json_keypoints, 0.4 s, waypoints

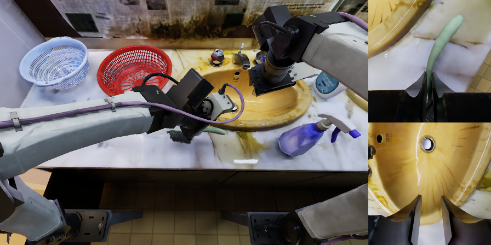R 392 -238 148, 35 -31 -88, -93 -21 -30, 29. L 271 -60 76, 22 -54 -81, -91 -41 3, 7. Camera 51 -16 558, 46 1 -89, 1 -100 0
{"right": {"points": [349.5, -200.8, 254.3, 414.4, -232.5, 155.4, 368.8, -242.9, 141.0]}, "left": {"points": [244.5, 5.0, 173.5, 258.7, -65.0, 76.2, 283.1, -54.0, 75.5]}}

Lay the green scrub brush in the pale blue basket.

{"right": {"points": [349.5, -200.4, 254.4, 414.9, -232.3, 155.7, 368.4, -242.9, 140.9]}, "left": {"points": [313.0, 127.1, 231.8, 345.8, 62.5, 135.6, 363.3, 71.9, 137.3]}}
